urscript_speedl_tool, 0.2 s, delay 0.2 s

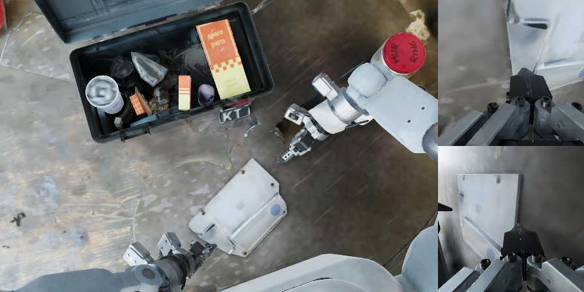R 141 1334 175, -62 60 -50, 34 78 53, 0. L -11 1330 -23, 48 83 27, 47 -51 72, 0. Camera 1358, 0 99 16, 100 0 0

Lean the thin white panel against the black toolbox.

speedl(in_tool([-0.005, 0.017, 0.013, 0.00, 0.00, 0.02]), a=5) # right
rq_move(255) # right
speedl(in_tool([0.008, -0.018, 0.015, 0.00, 0.00, 0.00]), a=5) # left
rq_move(255) # left
